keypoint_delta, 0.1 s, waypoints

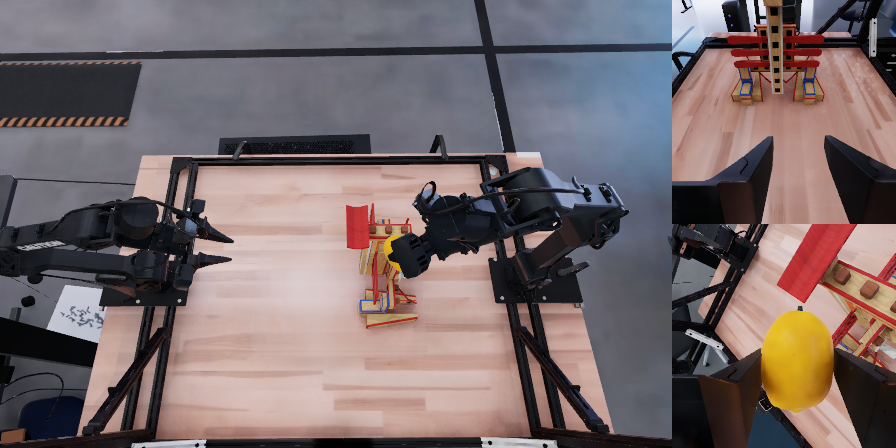R 116 652 246, -60 80 5, 69 49 53, 45. L -228 771 296, 88 48 -1, 0 -1 -100, 37. Camera 1024, 0 91 42, 100 0 0

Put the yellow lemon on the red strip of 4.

R491500508529519532468476480 L504501501497506495497506504
